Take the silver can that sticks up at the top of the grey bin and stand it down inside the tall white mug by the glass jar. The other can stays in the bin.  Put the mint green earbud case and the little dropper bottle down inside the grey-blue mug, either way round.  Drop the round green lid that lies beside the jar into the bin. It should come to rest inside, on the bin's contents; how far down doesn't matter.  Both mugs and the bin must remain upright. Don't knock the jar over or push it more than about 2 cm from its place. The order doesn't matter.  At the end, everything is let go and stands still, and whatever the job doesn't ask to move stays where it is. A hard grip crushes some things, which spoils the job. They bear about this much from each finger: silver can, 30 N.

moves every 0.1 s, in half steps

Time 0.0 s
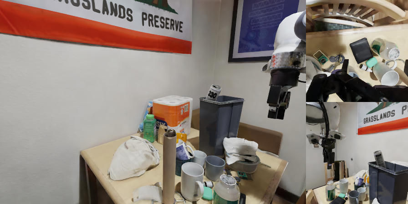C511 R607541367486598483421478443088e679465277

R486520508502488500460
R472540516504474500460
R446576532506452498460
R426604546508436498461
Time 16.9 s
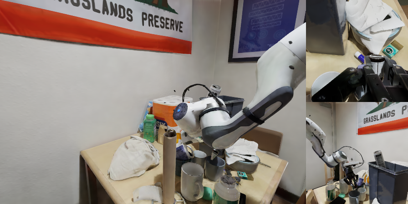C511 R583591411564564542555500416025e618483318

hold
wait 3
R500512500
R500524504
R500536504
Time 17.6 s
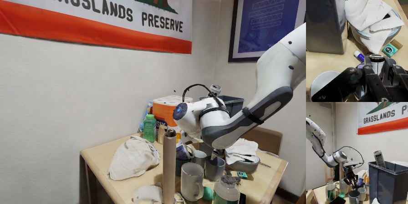C511 R583592410564565541554500416025e617483318

R500546504
R498552506
R496556506
R496556508
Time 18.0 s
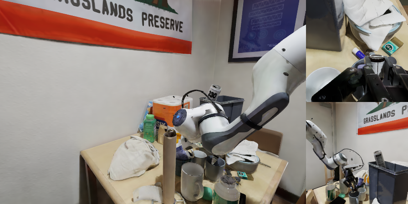C511 R583597410565564541555498417025e615485319

R494556508502502506490
R496552508502502506490
R494548508502502506490
R496544506504502506490
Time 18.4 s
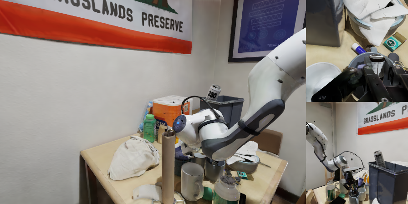C511 R584603410565564540555497417025e613488321

R496542504504502506490
R496532504504502506490
R496524506504500506490
R494516506504500506490
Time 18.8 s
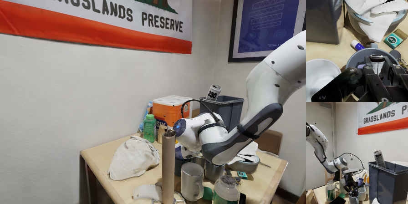C511 R584606409565564540555497416025e612489321

R494512508504500506490
R496512508504500506490
R496512508504500506490
R498510506
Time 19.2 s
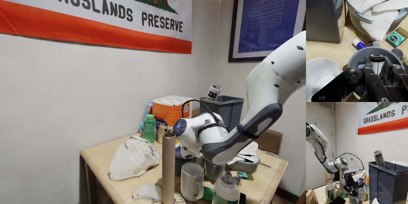C511 R583607410564565541555499416025e612489322

R500508504
R500504502
hold
hold
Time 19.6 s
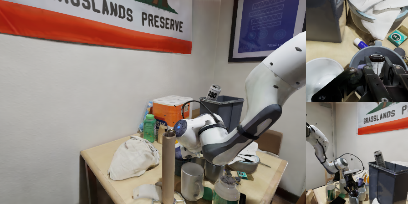C511 R583608411563565541555500416025e612490322

hold
hold
hold
hold
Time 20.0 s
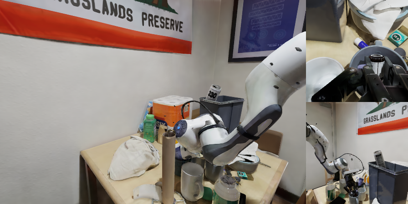C511 R583608411563565542555500416025e612490322

R502498498500500500514
R502498498500500500507
R500498498500500500507
hold
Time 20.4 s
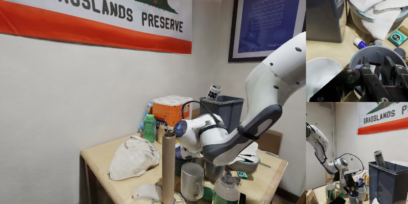C511 R583608411563565542555500416031e612490322

hold
hold
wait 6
R502478498
R502460498
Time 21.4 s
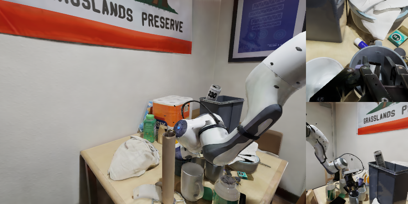C511 R583607411563565542555500416031e613489322

R502430498
R504404496
R506370494
R506346492
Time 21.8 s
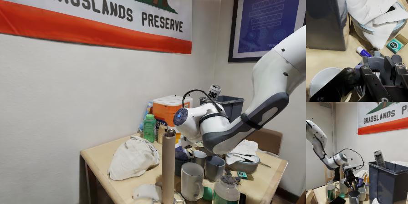C511 R582594412563566542554502416031e617484319

R502330482494500496500
R496324476494498496500
R478360448480496516500
R460398426466494534500
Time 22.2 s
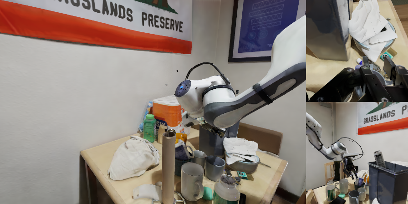C511 R580570409559569541555503416031e627475314

R450480404456494544500
R450548394454492546500
R454596408454490548500
R462616422452490552500
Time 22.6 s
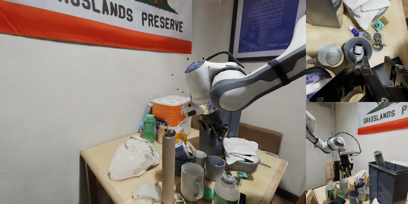C511 R572574395539588526557499418031e635470310

R470612438450490558500
R474600450448490564500
R476592454446490568500
R474590454448490568500
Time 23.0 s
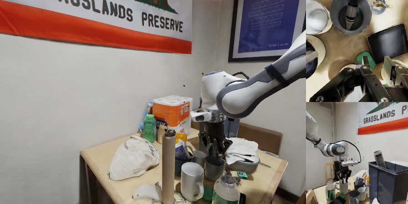C511 R568590386509600501560495420031e638470312

R470594454450488568500
R466600454454488566500
R466594466462490556500
R468590478470492548500
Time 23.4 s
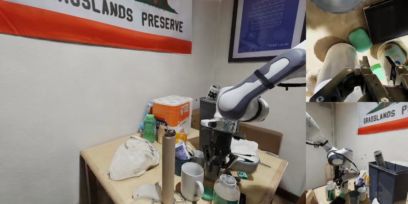C511 R565602378479595476564495423031e639471317

R472564494482494532500
R474538504492496520500
R476518510498496510500
R476506512500496508500
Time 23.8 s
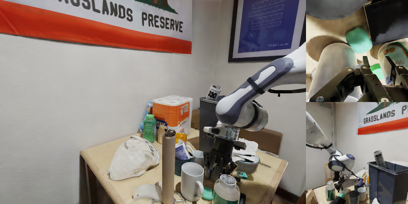C511 R565608376472591471565496424031e638473321

R476504514500496508500
R480504514500498508500
R484508514
R490510512
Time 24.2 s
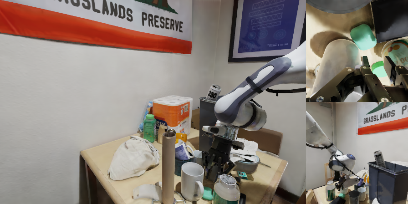C511 R563608377469590471566498425031e637474322

R494510508
R498506504
hold
hold
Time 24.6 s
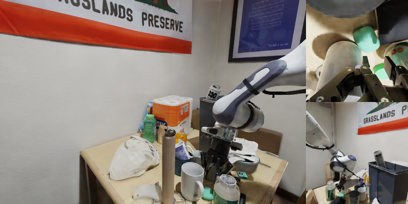C511 R562609378469590470566498425031e636475323

R500496498
R500496498
R502496496
R502496496
R502496496
R502496496
R502496496
R502496496
R502496498
R502496498
R502496498
R502498496
R504498496
R504500496
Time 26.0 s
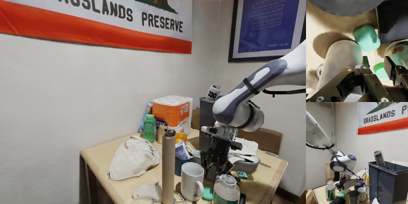C511 R562609378469590470566499425031e636475323

R504500496
hold
hold
hold
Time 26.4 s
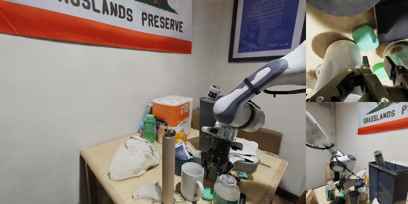C511 R562609378469590470566498425031e636474323

hold
hold
R494516500500500498469
R488532500500500498469
R486548496500500498471
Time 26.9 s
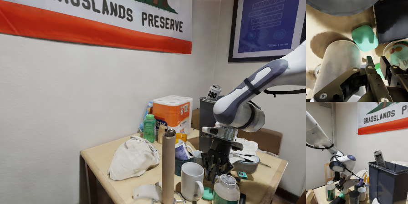C511 R562609377469590470566498425013e636475323

R484562496502500498482
R488568498502500500492
R490566500
R492558504
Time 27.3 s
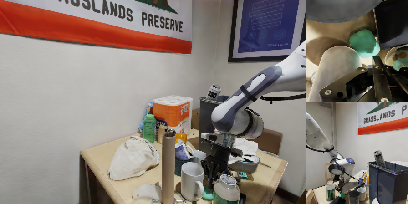C511 R561616375469590470565497424000e634477325

R494552506
R496538508
R496528506
R496520512504496500500
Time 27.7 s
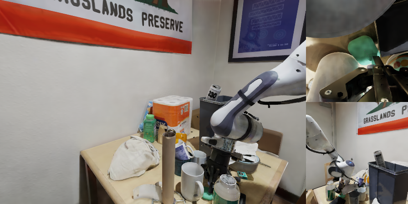C511 R562619375469590470565497424000e632478326

R498518516504496498500
R502518526508498494500
R504518532510498490500
R506518542512506486500
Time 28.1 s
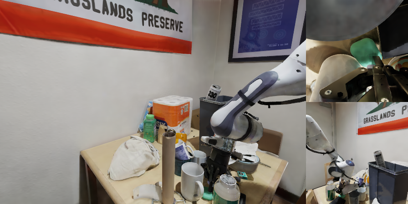C511 R562620377470592473565498424000e632478326

R504518548514514482500
R500518552514520480500
R496518552514522478500
R496518552514522480500
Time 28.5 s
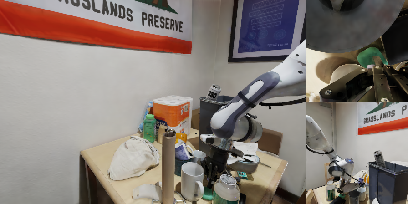C511 R563620382475595481556498417000e631478325

R496520550512522480500
R496520542510514484500
R496520534508506488500
R496510528506502492500
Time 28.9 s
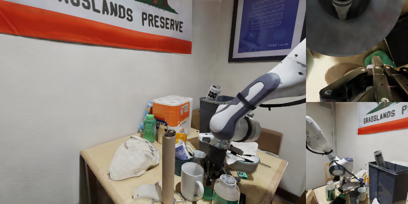C511 R563620385479597486549498413000e629479324

R496500524504500494500
R496480522504498494500
R498462518504498494500
R498458516506486494500
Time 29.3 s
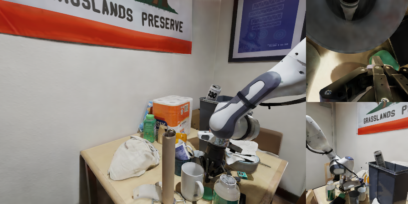C511 R563617388479597488549500413000e630478324

R500458512506474492500
R502468510510462490500
R502480510512452488500
R504488512514446488500
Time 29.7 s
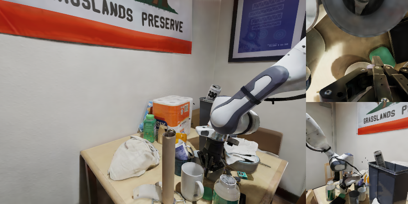C511 R562612389484598491562503421000e631476322

R504492512516442488500
R504492514516440488500
R504492516516440488500
R504494516512456490500
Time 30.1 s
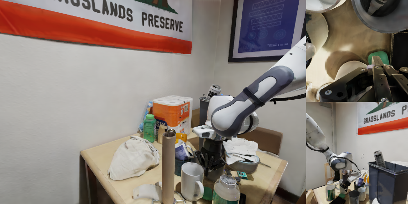C511 R562611390490599495580505440000e631476321

R504496514508472492500
R504498512504484494500
R504500512502488494500
R504500510502490496500
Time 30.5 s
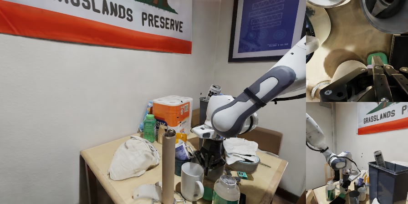C511 R562610390491600496584506446000e631476321

R504500510502492496500
R502500508500494496500
R500502504
R498504502
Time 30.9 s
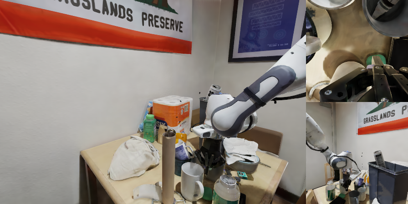C511 R563610391492600496585505448000e631476320

R498506502
R498508502
R500508502
R500506502
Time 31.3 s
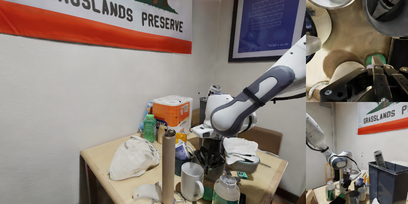C511 R563610391493600496586504448000e630476321

R498504502
hold
hold
hold
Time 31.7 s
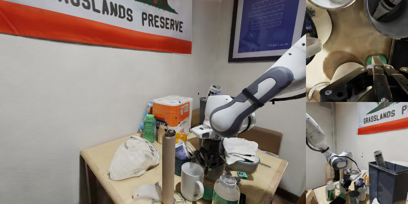C511 R563610391493600496586504448000e630476321

hold
hold
R502476494500502500540
R502452488500504500540
R504450484496530500540
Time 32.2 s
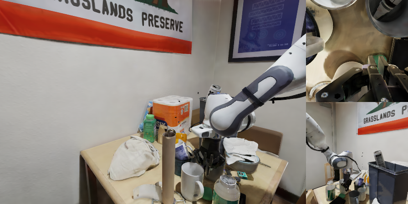C511 R562610391493600496586504449013e630476321

R506452478494556498540
R510462476492576498540
R510474472490586498540
R510482468488592498540
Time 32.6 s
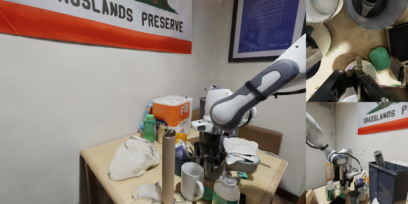C511 R562605390493600496563501422056e632474318

R510486466488594500530
R510488462488594500521
R510488460488594500511
R512488460488594500500
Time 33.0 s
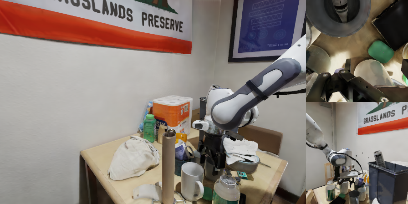C511 R563604388493600494522496403081e632474317

R512488460488594502500
R512488460488596502500
R510488462488596502500
R510488462490596502500
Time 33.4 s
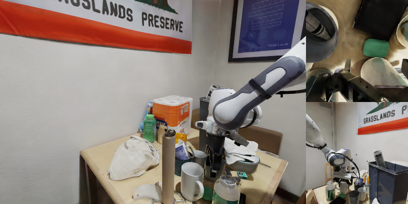C511 R563604385491599492483490402081e633473315

R508488464492596502500
R508490470494568502500
R506490476498542504500
R506490484500524506500
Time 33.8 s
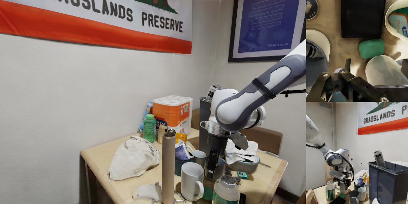C511 R564604381490599491449487415081e634472313

R506492488502514506500
R506492488502510506500
R504492488502508504500
R504492488500506504500
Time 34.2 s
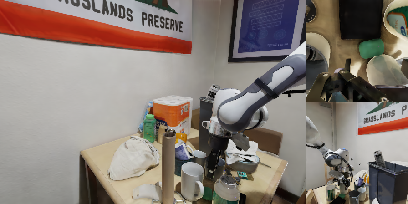C511 R564604381488599492446487417081e635471313

R502492490
R502494496
hold
hold
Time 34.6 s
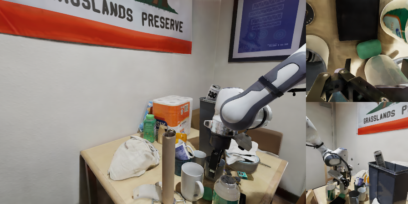C511 R565602380487599492445486418081e637470312

R498504502
R498504502
R498504502
R498504502
R498504502
R498504502
R498504502
R498504502
R498504502
R498504502
R498504504
R498502504
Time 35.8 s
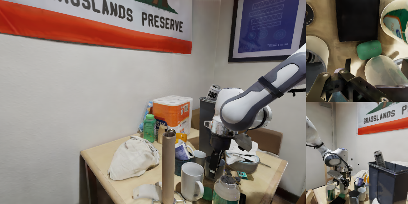C511 R565603380487599492445486418081e636470312

R496500504
R496498504
R496498504
hold
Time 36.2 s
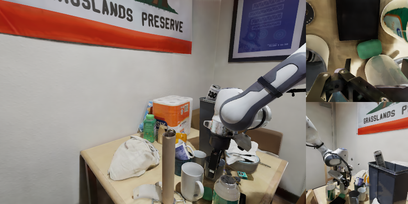C511 R564603380487599492445486418081e636470312

hold
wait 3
R498514500
R494528502
R494542502
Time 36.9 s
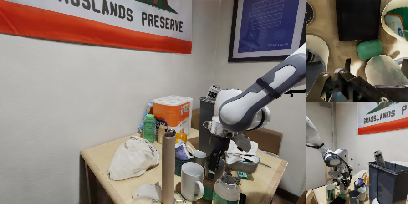C511 R564604380487599492445486418081e635471312

R492550502
R492554502
R494552502
R494550502
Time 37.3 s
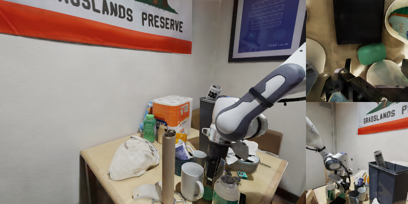C511 R563612379488599492445487418081e630474315

R494550502
R494548504
R494548504
R496548504
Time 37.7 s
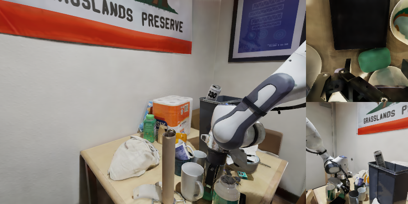C511 R563619379488599492445487418081e626477317

R496546504
R498542502
R500536500
R500524500
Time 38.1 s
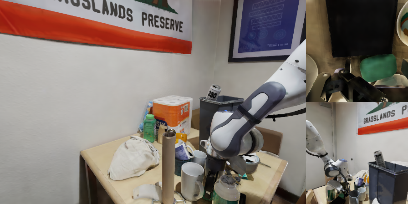C511 R563626379488599492445487418081e623480319

R500512502
R498502504
R498498504
R498496504
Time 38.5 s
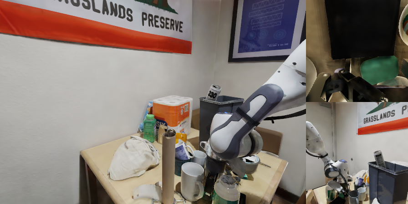C511 R562627379488599492445487418081e622480320

hold
hold
hold
hold
